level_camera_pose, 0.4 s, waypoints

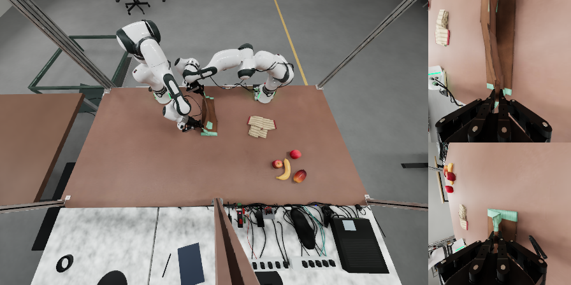R -106 962 511, 67 74 4, -74 68 0, 12. L -113 946 865, 45 89 -3, -89 45 -3, 12. Camera 1040, 0 94 35, 100 0 0
R474740378567574504426568500012 L472737466545589497411545497012

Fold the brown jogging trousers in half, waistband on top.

R474743371571571500429571500000 L470743465547588500412547500000
